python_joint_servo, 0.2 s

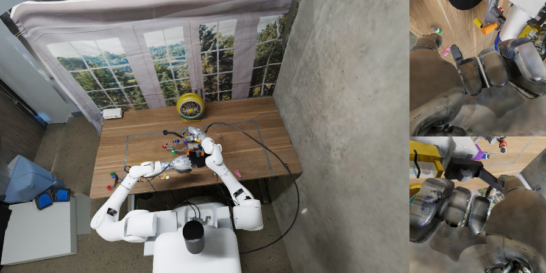R joints -38 -12 -31 -120 -41 -46 41, 581 72 245, 6 71 -70, -98 18 11, 10, tips -32 -156 234, -33 -175 235, -11 -149 138, 8 -150 135, 27 -154 126. L joints 53 54 17 -119 58 -45 -1, 392 15 162, 27 -34 -90, 42 -80 43, 18, tips -51 153 231, -49 178 231, -27 152 133, -6 155 129, 17 164 122. Camera -182 -35 1406, 55 -3 -84, -7 -100 -1
right.servo_j([-0.665, -0.215, -0.545, -2.090, -0.709, -0.801, 0.720])
right.gripper.move(0.010)
right.move_thumb(-0.032, -0.156, 0.234)
right.move_index(-0.033, -0.175, 0.235)
right.move_middle(-0.011, -0.149, 0.138)
right.move_ring(0.008, -0.150, 0.135)
right.move_little(0.027, -0.154, 0.126)
left.servo_j([0.917, 0.948, 0.296, -2.079, 1.015, -0.781, -0.018])
left.gripper.move(0.018)
left.move_thumb(-0.051, 0.153, 0.231)
left.move_index(-0.049, 0.178, 0.231)
left.move_middle(-0.027, 0.152, 0.133)
left.move_ring(-0.006, 0.155, 0.129)
left.move_little(0.017, 0.164, 0.122)

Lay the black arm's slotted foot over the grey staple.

right.servo_j([-0.639, -0.220, -0.568, -2.089, -0.738, -0.832, 0.751])
right.gripper.move(0.000)
right.move_thumb(-0.032, -0.155, 0.234)
left.gripper.move(0.020)
